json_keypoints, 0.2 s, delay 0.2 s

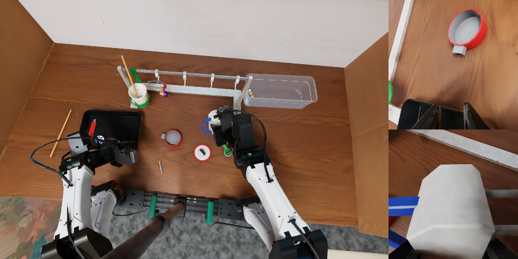R 304 -114 165, 64 42 -65, 51 -86 -5, 41. L 197 206 127, 55 -58 -60, -81 -19 -56, 18. Camera 17 -44 871, 34 2 -94, 10 -100 1
{"right": {"points": [227.6, -163.9, 242.7, 288.6, -87.9, 166.4, 319.3, -140.1, 163.1]}, "left": {"points": [130.8, 275.2, 199.6, 181.6, 202.4, 116.6, 212.1, 209.4, 137.7]}}

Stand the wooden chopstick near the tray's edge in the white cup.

{"right": {"points": [242.4, -157.2, 229.6, 340.1, -99.9, 188.5, 340.9, -114.6, 175.0]}, "left": {"points": [158.4, 381.8, 223.2, 207.3, 337.9, 121.0, 236.4, 358.6, 133.0]}}
